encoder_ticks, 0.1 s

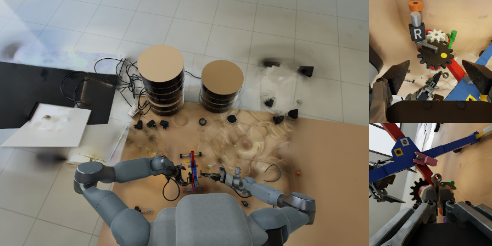R joints -48 42 -45 72 92 -1 -45, 301 -69 126, 31 91 -29, 27 -38 -89, 7. L joints -1 -44 84 -101 133 -23 -19, 284 34 157, -10 -52 -85, 99 5 -15, 86. Camera 66 52 1517, 40 -2 -92, -5 -100 0
1497,2523,1533,2867,3097,2036,1541,7,2037,1549,3009,897,3565,1787,1834,86

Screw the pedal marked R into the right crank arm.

1497,2523,1533,2867,3097,2036,1541,0,2045,1536,3011,912,3571,1792,1838,87
